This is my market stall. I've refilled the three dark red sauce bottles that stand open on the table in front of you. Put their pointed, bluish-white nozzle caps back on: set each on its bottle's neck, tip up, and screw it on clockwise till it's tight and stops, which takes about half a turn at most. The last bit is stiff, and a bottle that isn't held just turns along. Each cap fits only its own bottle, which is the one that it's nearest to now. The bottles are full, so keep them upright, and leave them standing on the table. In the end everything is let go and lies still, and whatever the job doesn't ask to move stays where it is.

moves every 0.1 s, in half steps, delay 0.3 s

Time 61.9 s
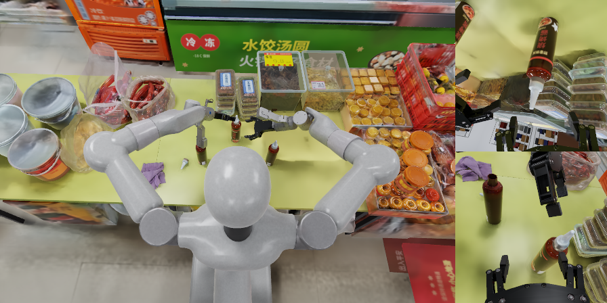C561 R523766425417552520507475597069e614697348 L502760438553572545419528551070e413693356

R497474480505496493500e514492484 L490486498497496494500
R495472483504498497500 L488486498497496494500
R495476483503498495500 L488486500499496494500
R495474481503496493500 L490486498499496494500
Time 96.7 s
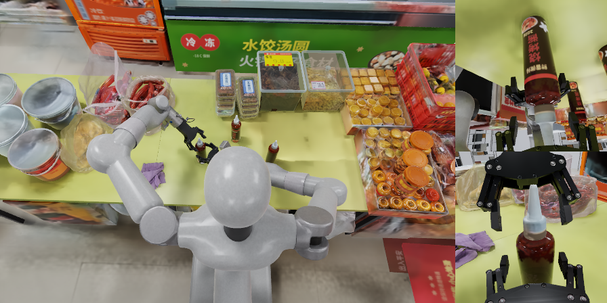C561 R472789409413509548549500587069e596752345 L470774411561575474543497590070e412698356

R563436466502506510500 L469420537522502513500
R537462478501504508500 L485450523513502506500
R515492496 L493482509505500503500
hold
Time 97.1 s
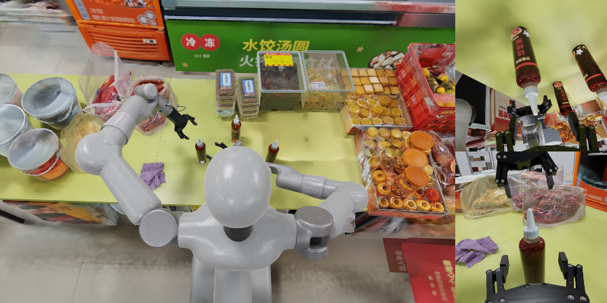C561 R485776403414505551551502586069e610746339 L462759418557581485542487590070e410688352

hold
hold
hold
hold
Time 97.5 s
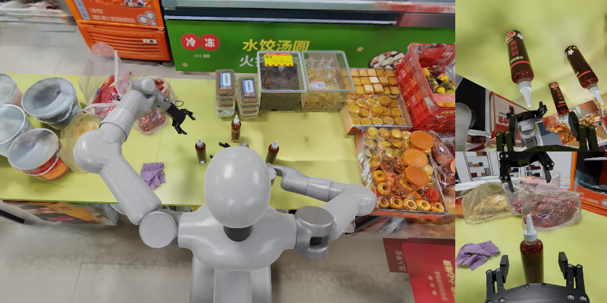C561 R488773401415504552552503585069e614744336 L461755420555583488543484589070e411684351

hold
hold
hold
hold
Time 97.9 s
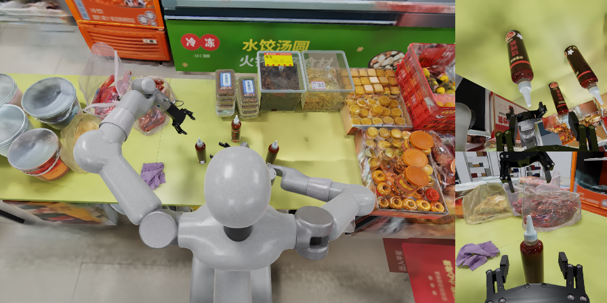C561 R488773401415503552552503585069e614744336 L461754420555583488542484589070e411684351

hold
hold
hold
hold
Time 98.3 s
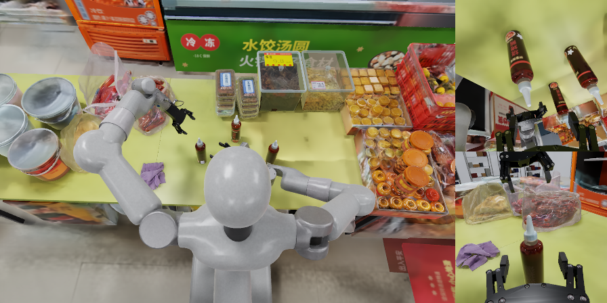C561 R488773401415503552552503585069e614744336 L461754420555583488542484589070e411684351

hold
hold
hold
hold
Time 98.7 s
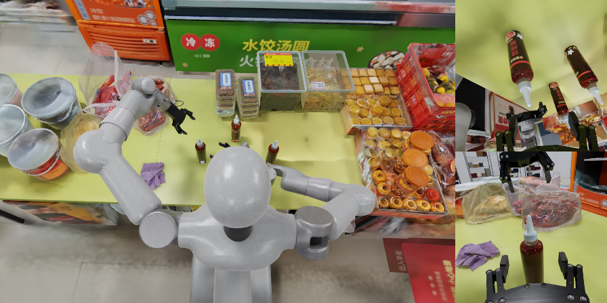C561 R488773401415503552552503585069e614744336 L461754420555583488542484589070e411684351

done
